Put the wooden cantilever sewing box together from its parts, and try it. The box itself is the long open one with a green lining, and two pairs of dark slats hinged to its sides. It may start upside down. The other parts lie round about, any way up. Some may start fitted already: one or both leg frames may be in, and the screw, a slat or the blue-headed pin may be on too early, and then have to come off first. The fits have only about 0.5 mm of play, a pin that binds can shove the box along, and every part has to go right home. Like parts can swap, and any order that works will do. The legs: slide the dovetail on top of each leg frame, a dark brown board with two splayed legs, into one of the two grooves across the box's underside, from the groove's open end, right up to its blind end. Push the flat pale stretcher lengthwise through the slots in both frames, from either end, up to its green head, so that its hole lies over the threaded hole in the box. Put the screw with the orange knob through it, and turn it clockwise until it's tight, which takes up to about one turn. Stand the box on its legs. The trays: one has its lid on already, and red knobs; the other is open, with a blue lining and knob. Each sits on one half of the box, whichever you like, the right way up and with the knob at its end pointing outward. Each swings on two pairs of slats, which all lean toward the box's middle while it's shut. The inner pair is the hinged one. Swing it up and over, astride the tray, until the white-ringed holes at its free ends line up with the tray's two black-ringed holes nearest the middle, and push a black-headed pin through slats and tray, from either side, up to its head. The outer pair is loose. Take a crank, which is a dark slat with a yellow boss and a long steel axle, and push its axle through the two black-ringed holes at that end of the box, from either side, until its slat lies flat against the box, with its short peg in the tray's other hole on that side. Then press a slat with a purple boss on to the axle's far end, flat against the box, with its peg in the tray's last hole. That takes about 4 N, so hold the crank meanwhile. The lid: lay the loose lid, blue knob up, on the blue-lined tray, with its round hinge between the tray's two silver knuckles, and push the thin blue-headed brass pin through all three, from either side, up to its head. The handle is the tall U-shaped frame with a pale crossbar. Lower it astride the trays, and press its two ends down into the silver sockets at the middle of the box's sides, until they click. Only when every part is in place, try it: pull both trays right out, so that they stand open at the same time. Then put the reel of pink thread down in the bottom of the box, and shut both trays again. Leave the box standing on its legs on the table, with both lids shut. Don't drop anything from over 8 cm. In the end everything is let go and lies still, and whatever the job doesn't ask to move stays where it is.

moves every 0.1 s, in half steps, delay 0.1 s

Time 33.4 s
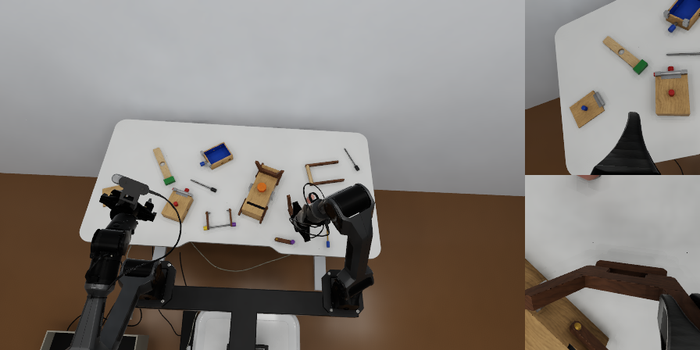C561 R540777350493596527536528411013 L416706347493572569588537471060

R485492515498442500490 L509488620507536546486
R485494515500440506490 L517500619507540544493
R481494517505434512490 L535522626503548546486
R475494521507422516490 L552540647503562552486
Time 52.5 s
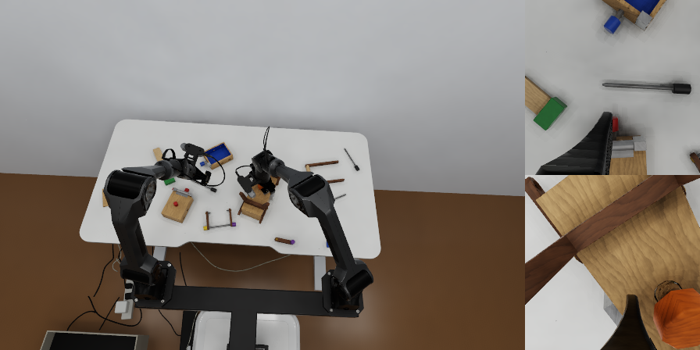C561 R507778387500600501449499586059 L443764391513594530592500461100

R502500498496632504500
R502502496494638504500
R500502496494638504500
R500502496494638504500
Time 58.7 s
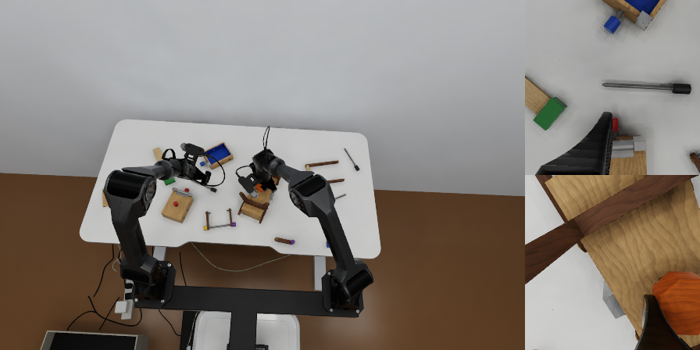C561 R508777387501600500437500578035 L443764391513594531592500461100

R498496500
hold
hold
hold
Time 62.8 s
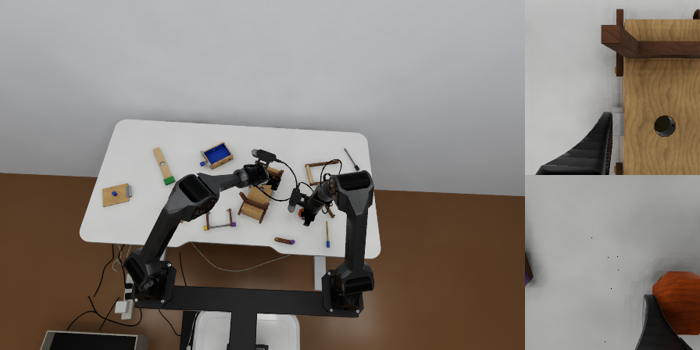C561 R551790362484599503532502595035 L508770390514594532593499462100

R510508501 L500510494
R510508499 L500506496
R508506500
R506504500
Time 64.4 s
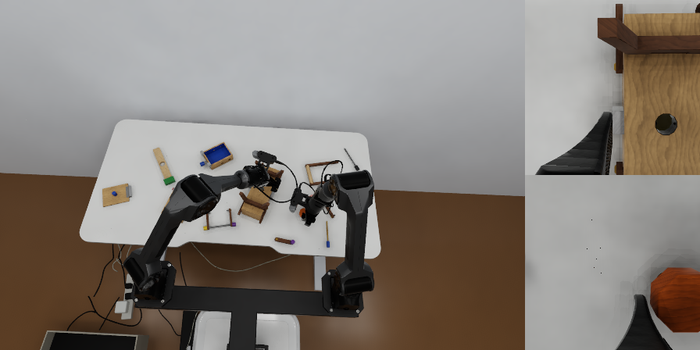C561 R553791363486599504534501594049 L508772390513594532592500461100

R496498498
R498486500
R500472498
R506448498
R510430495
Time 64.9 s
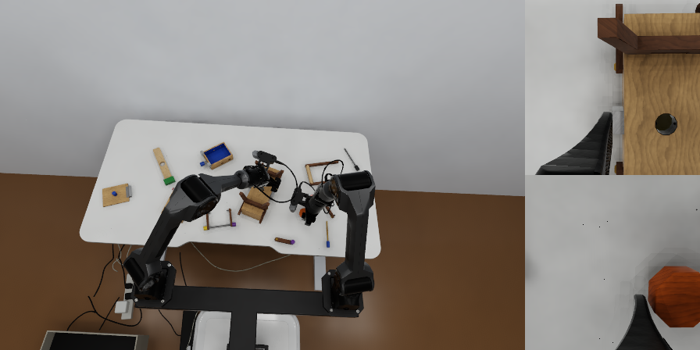C561 R553789363485599505534500594049 L508772390513594532592500461100

R535418508503520510500 L502510502
R555414521505538516500 L504520506
R576422536507560526500 L509538512500498498500
R583430547510572529500 L513548519
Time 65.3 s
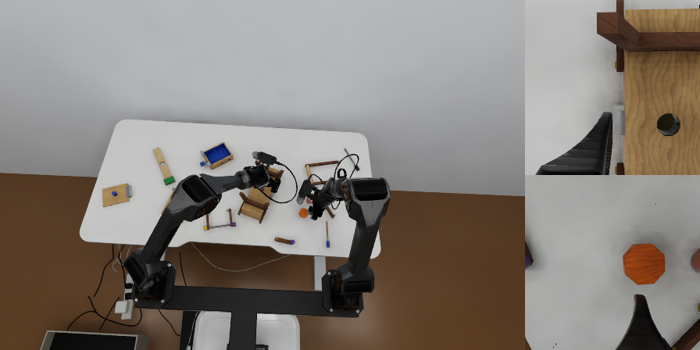C561 R559776366481598510546500589049 L508774390512594531592501462100

R577442548510570531500 L515552525
R569446550512566529500 L514552529
R553454545509550524500 L510540527
R540462540509538518500 L507530526
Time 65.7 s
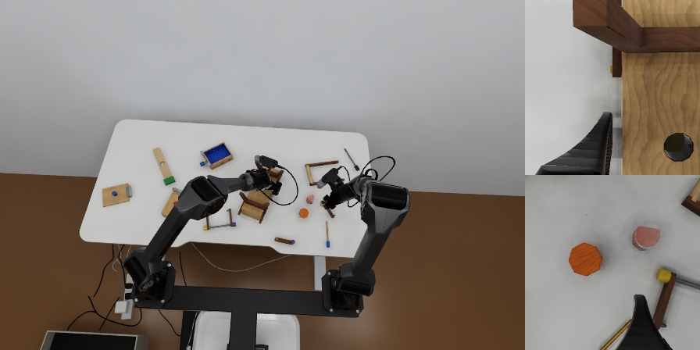C561 R572768372473594523576506565049 L509784391512595530592501462100

R522474527507522510500 L507514522
R509482518504512506500 L505502518
R503486512502504504500 L505496514
R501488510 L505494514
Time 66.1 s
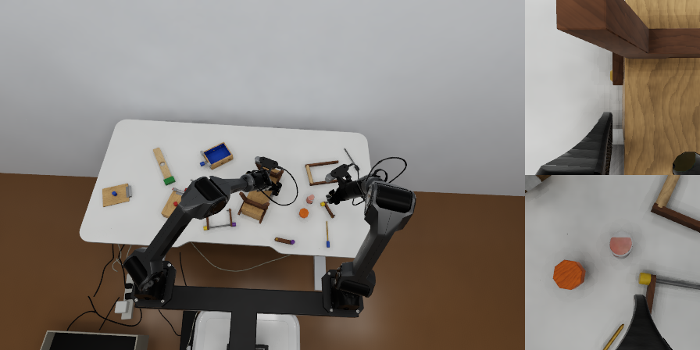C561 R575765374471592528583509555049 L509787392512595530592501462100

R503490510 L503494514
R503490510 L503496512
R502492508 L503496510
R500494506 L500498506
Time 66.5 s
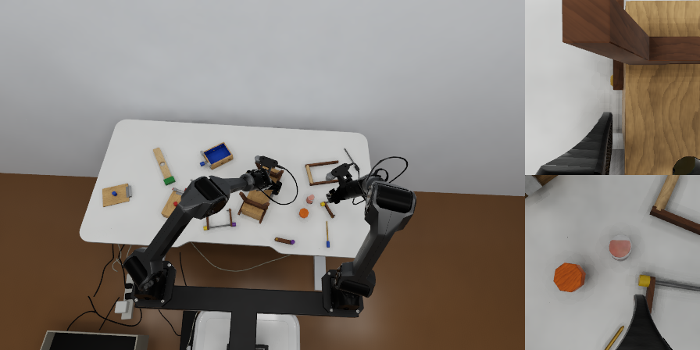C561 R576765375471591529583509555049 L510787393513594531593500462100

L500498504
hold
hold
hold
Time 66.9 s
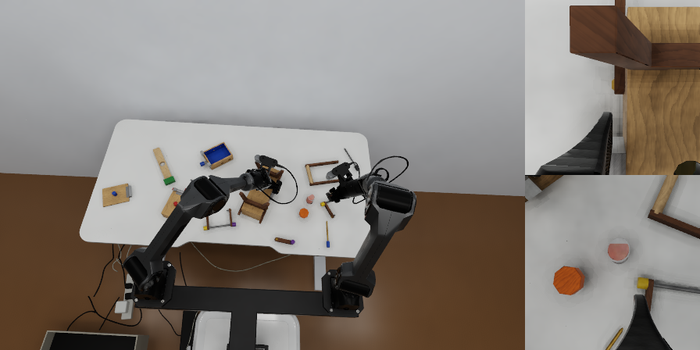C561 R576764376471591529583510554049 L510787394513594532593500462100

hold
L500500500498500500477
L500500500498500500477
L500500498498500500488
L498502498498500502493
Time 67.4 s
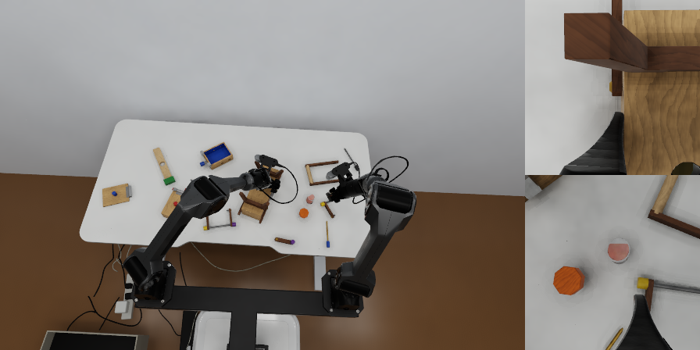C561 R576764376471591529583510554049 L510786394514594532593499462084

L498502498500500502493
L498502498500500500493
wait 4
L504500500500508502490
L508500500500516502490
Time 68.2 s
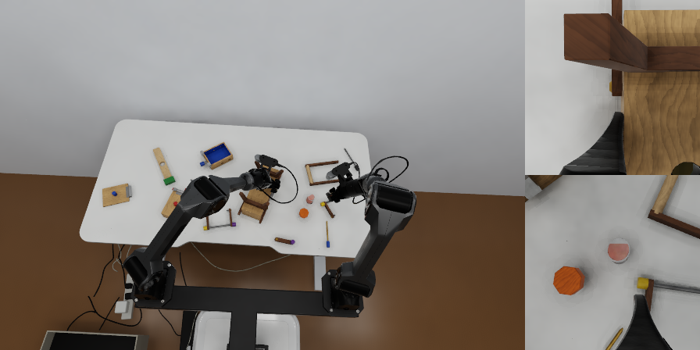C561 R576764376471591529583510554049 L510786394514594532593499462084

L516498503500532502504
L524498505502544502500
L534496506504558502490
L543494508504566500490
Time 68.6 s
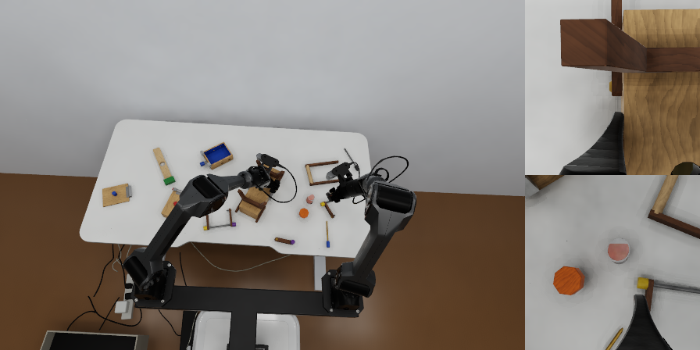C561 R576764376471591529583510554049 L511786395516595528587500451084

L545494509506570500490
L547494509506570498504
L500500500500500500500
L500500500500500500490
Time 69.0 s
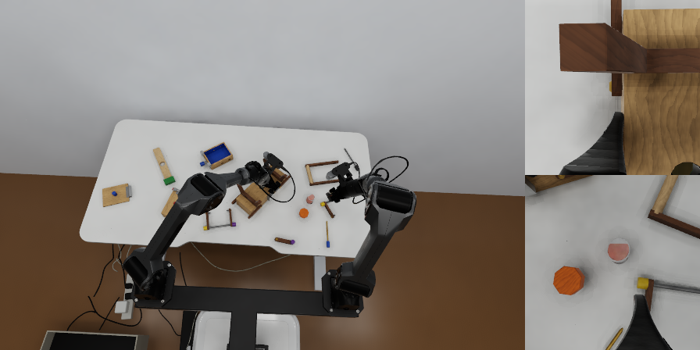C561 R576764376471591529583510554049 L513786395522595522573499431084

hold
hold
L502502498498498498504
L502494498500498498490
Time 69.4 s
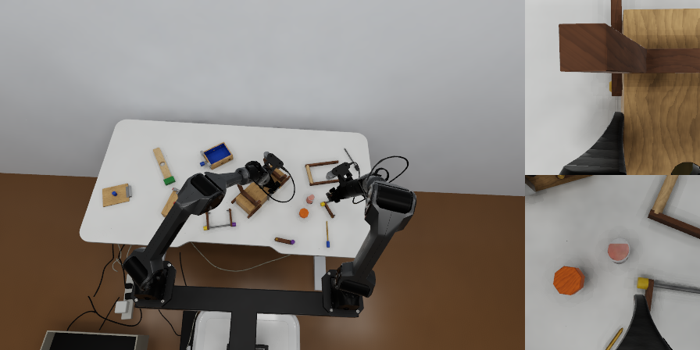C561 R576764376471591529583510554049 L513786396522595522572500431084

L502486498500498498460
L504474498500502500460
L506460498500506500460
L516460497500528500490
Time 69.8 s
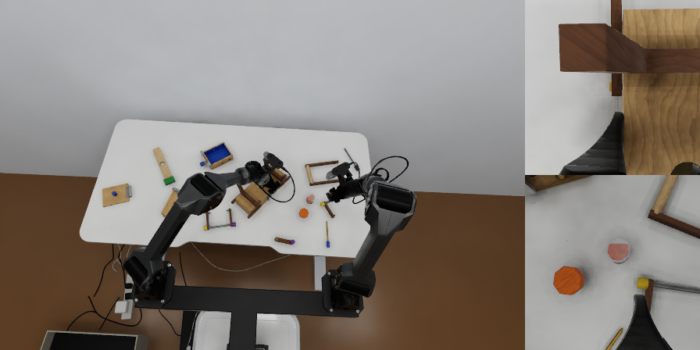C561 R576764376471591529583510554049 L513786395522595522573499431084

L526458499500548500490
L536458504504558500490
L546460507506560498490
L551462511508560496490
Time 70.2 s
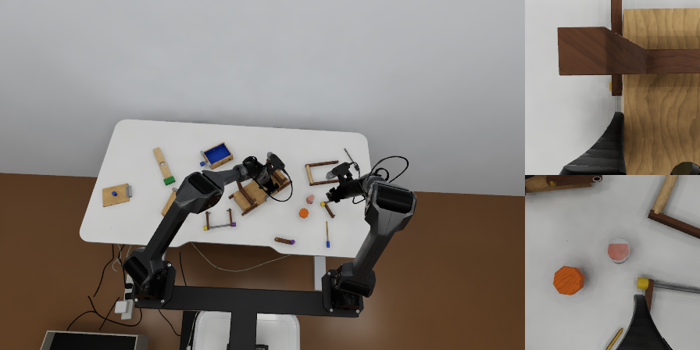C561 R576764376471591529583510554049 L514786394524596512553497415084

L549462515508558496490
L545460515508558496490
L545460515508556496490
L541468514508552494490
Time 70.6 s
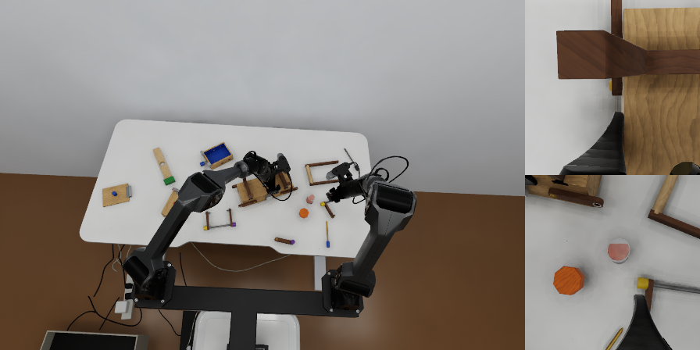C561 R576764376471591529583510554049 L519786394528596505529497404084

L539476512506546494490
L531482510506530494490
L525492509506518496490
L518496507506508496490
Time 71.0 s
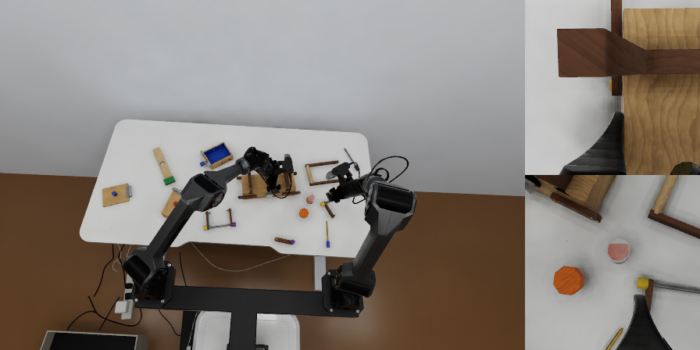C561 R576764376471591529583510554049 L522786396529596499509496400084

L516500507504506496490
L514500505504506496490
L514498505504506496490
L512498501504506496490
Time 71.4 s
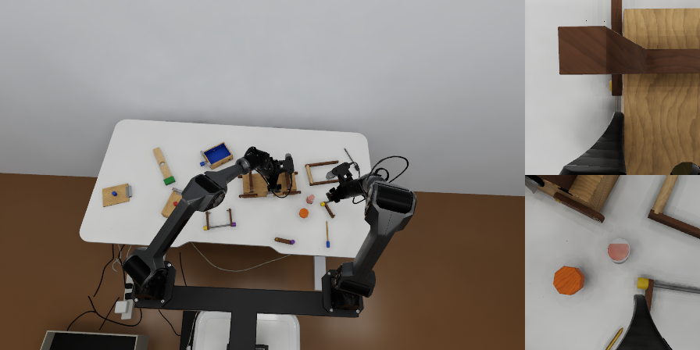C561 R576764376471591529583509554049 L523786396530595499508497400084

L510498501504506496490
L510498503504504496490
L512498501504506498490
L510498501504504498490
L508498502
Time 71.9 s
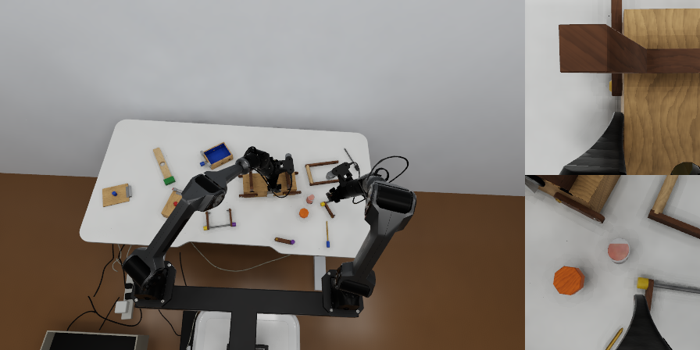C561 R576764376471591529583509554049 L523786397531595500506498400084

L508498500
L506498500
L506498500
L506500500
L506498500
L504498500
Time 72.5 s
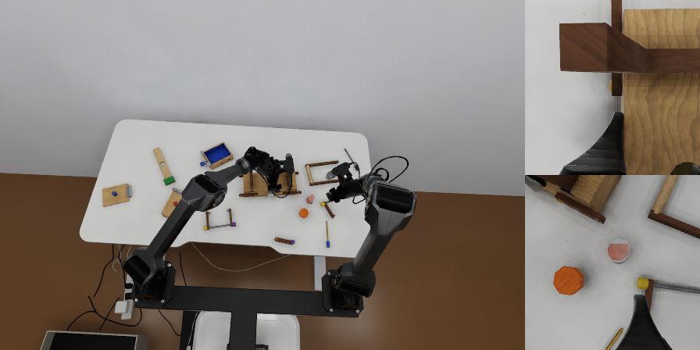C561 R576764376471591529583509554049 L524786397531595500506498400084

hold
hold
hold
L500500496498498500517
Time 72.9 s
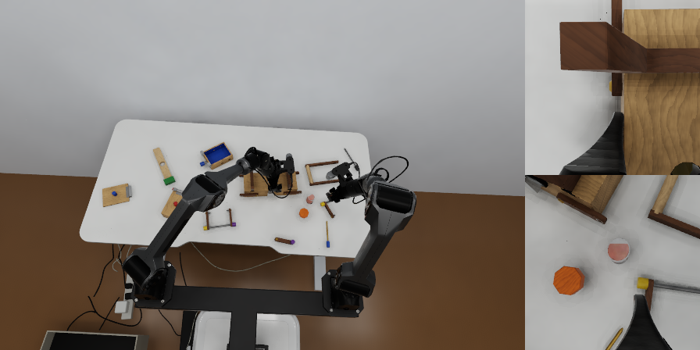C561 R576764376471591529583509554049 L524786397531595501506499400084

L498502496496498500517
L498502496496498500515
L492502496
L488502499
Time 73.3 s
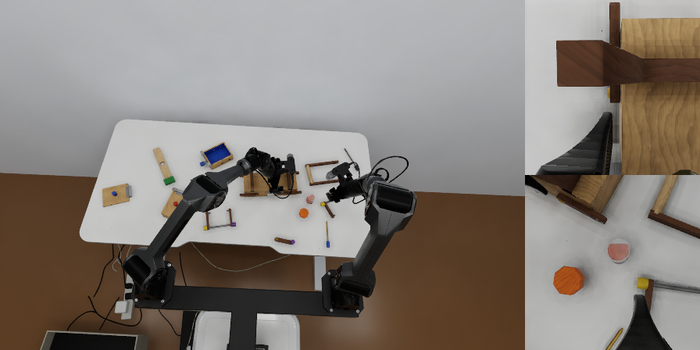C561 R576764376471591529583509554049 L525786397533595501506499400100

L488502499
L488502499
L486502499
L488504499
L488502499
L490502501
L490502503
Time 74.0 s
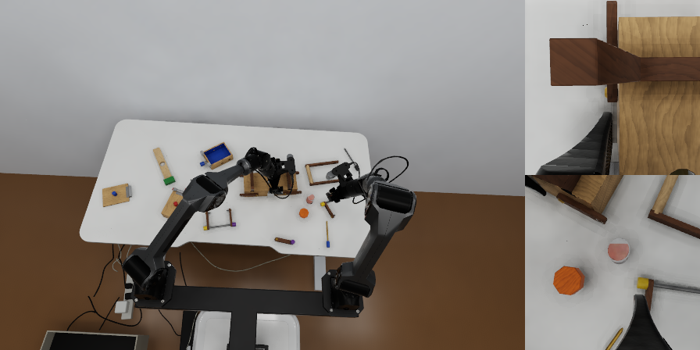C561 R576764376471591529583509554049 L525787396532595499506497400100

L494500502
L496500502
hold
hold
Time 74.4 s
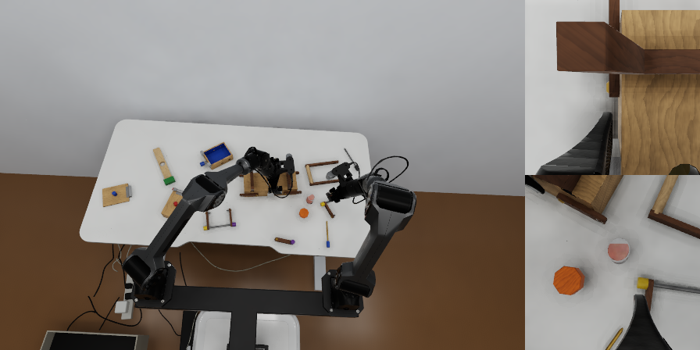C561 R576764376471591529583509554049 L524787396532595499506497400100

hold
L494486498
L490472499
L478444499502500502500
L472418502
L454386501504484500500
L442364497502468500500
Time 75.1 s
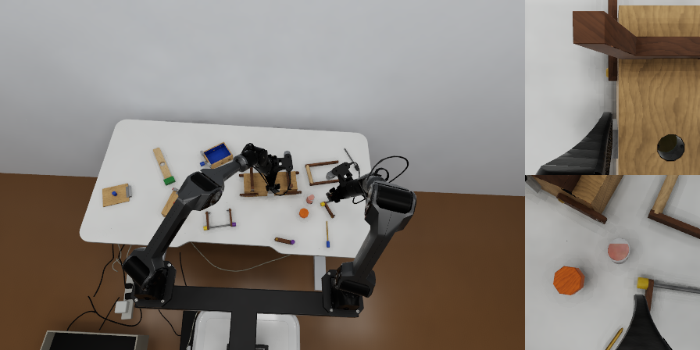C561 R576764376471591529583509554049 L520776396530595500508497400100

L412366497500448500500
L392374502502436498500
L366406506502430498494
L350430509502426498494
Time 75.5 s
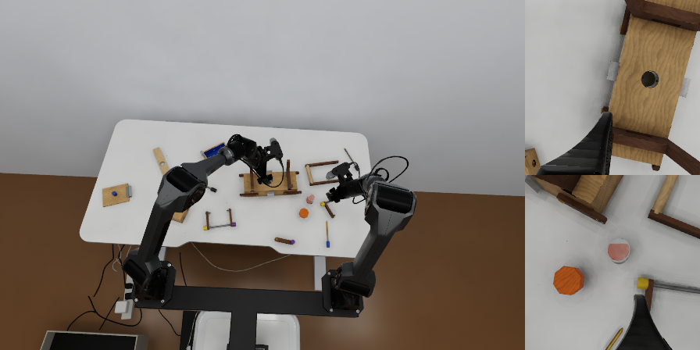C561 R576764376471591529583509554049 L504755394527596508538497408098

L340458511502426498490
L336474509502428498493
L336484509504430498489
L334490509504430498492
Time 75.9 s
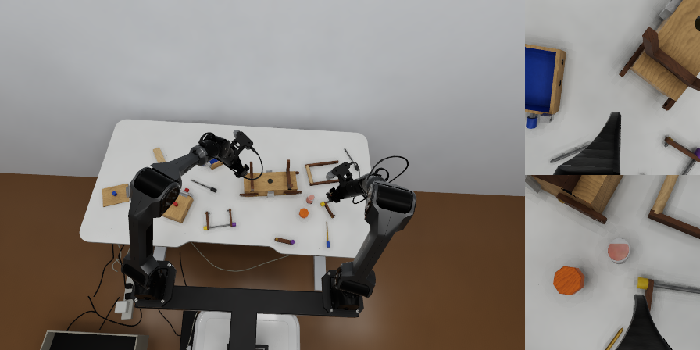C561 R576764376471591529583509554049 L480751394521596516569497428086

L336490511504430498489
L336492509504430498493
L334498509504430498490
L334506509504430500493
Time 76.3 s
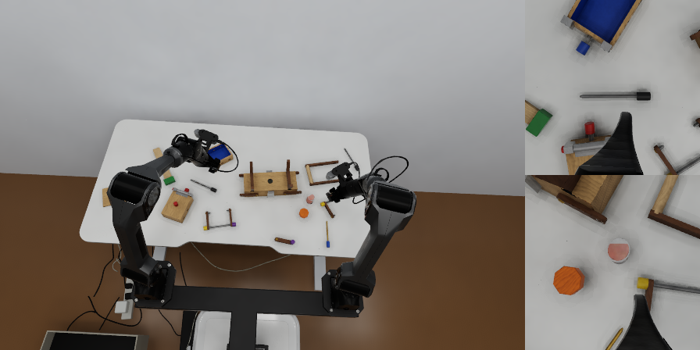C561 R576764376471591529583509554049 L453750395513597523592497461072

L342530509502430500500
L348550509502430500500
L368586510502430500500
L384618509500430500500
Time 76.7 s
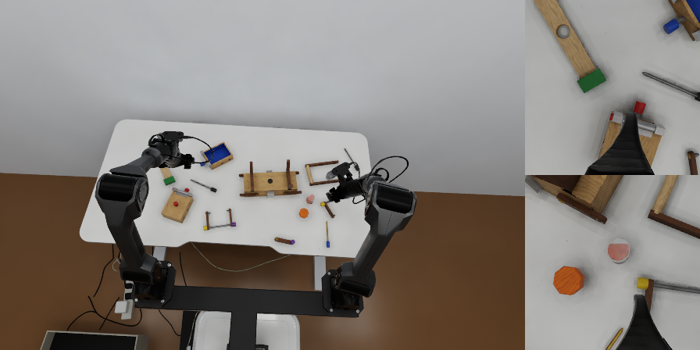C561 R576764376471591529583509554049 L424756396500597526600498506067

L416630507500436500500
L442628505500444500500
L466602508502458500500
L481576513504468500500
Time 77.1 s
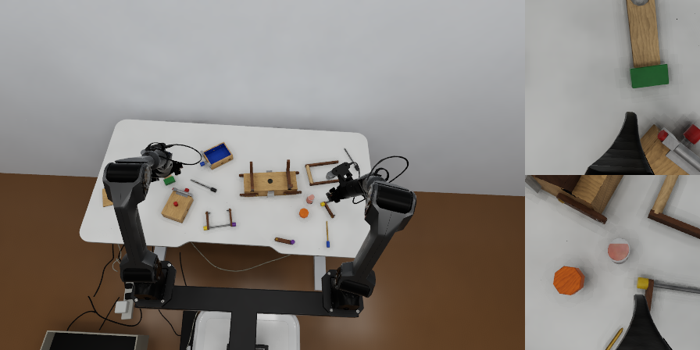C561 R576764376471591529583509554049 L412775395490597522593501537067

L493540516506482498500
L499518514506492498500
L503504512
L505502510
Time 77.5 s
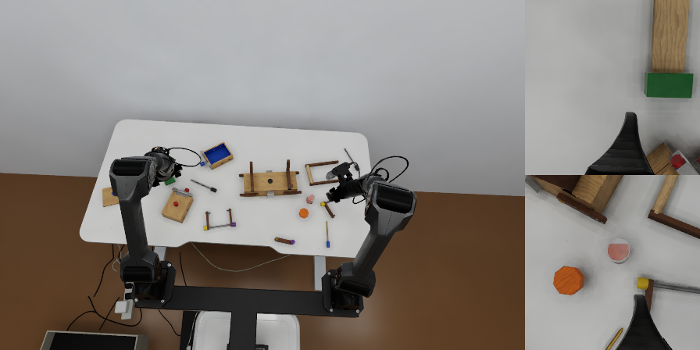C561 R576764376471591529583509554049 L410782396487597521588501547067

L502502508
L502502508
L502502508
L502502504
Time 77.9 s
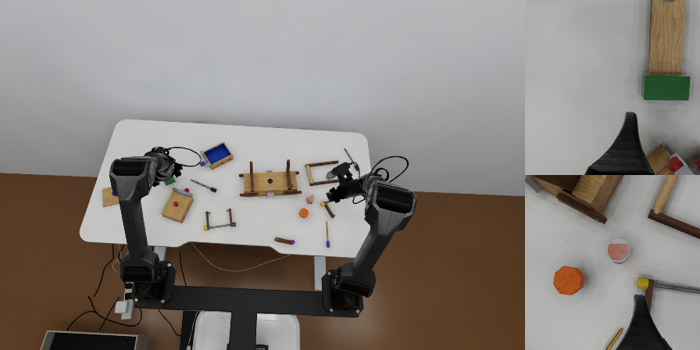C561 R576764376471591529583509554049 L411782396488597522588500547067

hold
hold
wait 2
L498510502
L498520504
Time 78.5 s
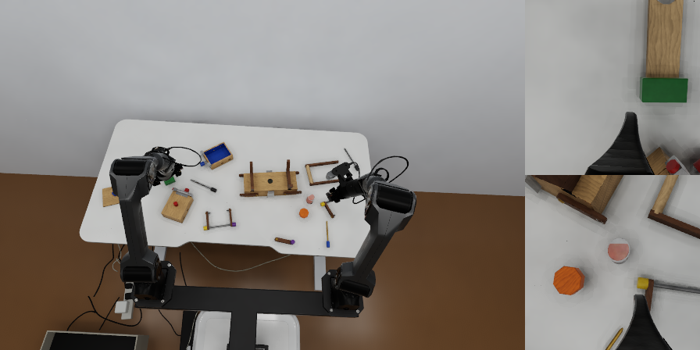C561 R576764376471591529583509554049 L411783397488597523588500547067

L497538510
L495550514
L493554516502502500500
L493554516
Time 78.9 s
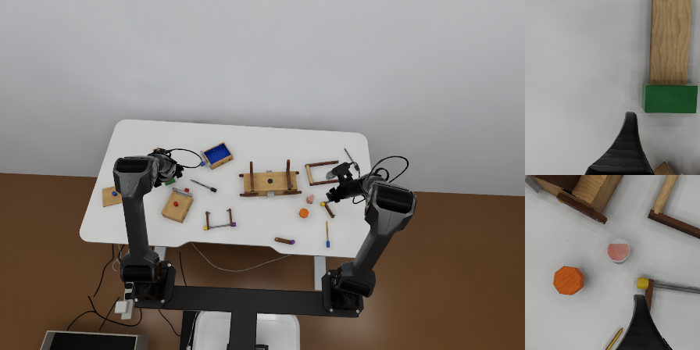C561 R576764376471591529583509554049 L410789398488597523589500546067

L493544514
L495534512
L496518506
L498506504
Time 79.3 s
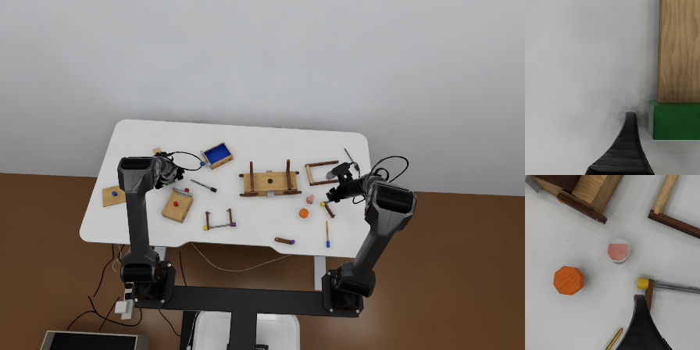C561 R576764376471591529583509554049 L409796400488597523589500545067

hold
hold
hold
hold
L498500500500498500460
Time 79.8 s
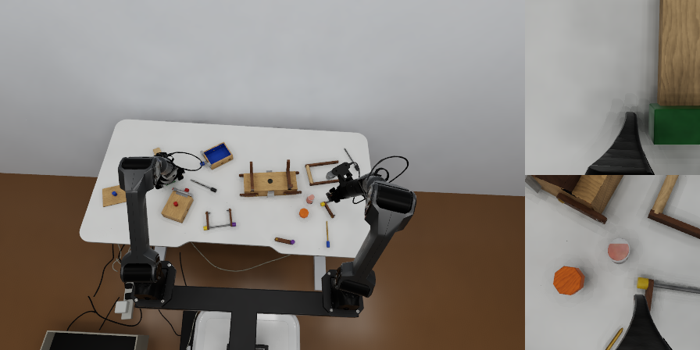C561 R576764376471591529583509554049 L409797400488597524589500545067

L498500500500498500460
L500500500500498500460
L500500500500500500460
L500500500500500500460
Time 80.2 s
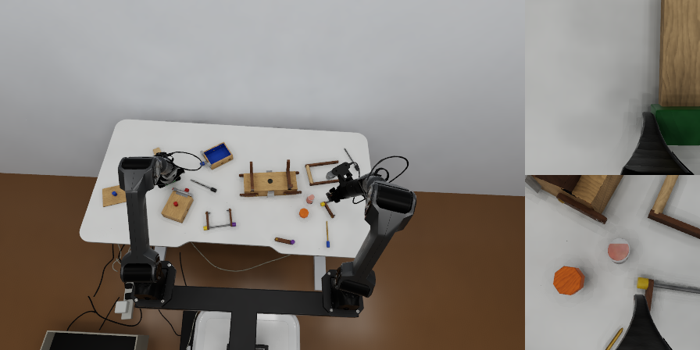C561 R576764376471591529583509554049 L409797400488596524589499546044

L500500500498500502460
hold
hold
hold
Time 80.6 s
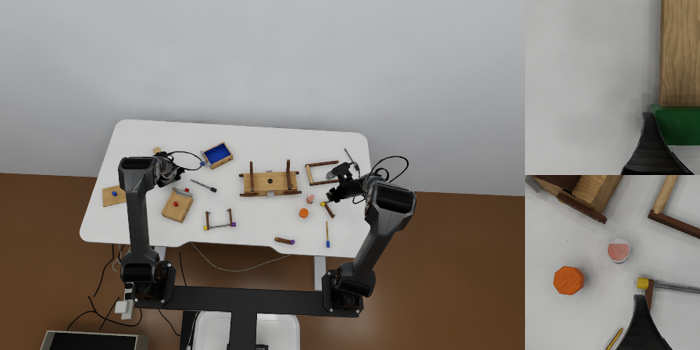C561 R576764376471591529583509554049 L409797401488596524589499546044

hold
hold
hold
hold
hold
